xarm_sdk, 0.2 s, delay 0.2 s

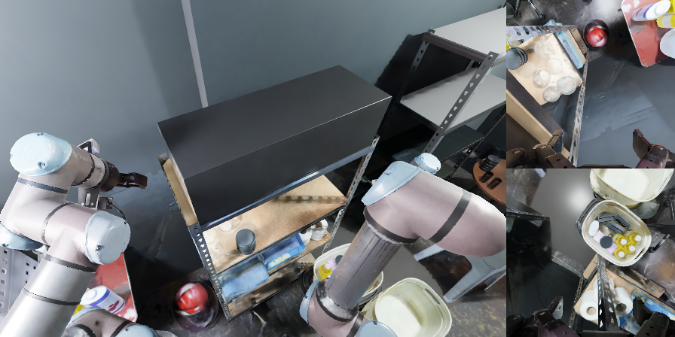R 550 -538 49, 16 18 -97, -85 53 -4, 88. L 370 361 420, 47 -1 -88, 1 100 -1, 87. Camera -80 -4 989, 66 1 -75, -1 -100 -2
right.set_servo_cartesian([549.6, -537.8, 49.3, -177.5, 13.9, -121.4])
right.set_gripper_position(850)
left.set_servo_cartesian([370.3, 361.0, 420.1, -179.5, 28.1, 179.9])
left.set_gripper_position(847)

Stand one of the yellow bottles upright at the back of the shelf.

right.set_servo_cartesian([542.0, -527.2, -135.4, -180.3, 14.0, -100.5])
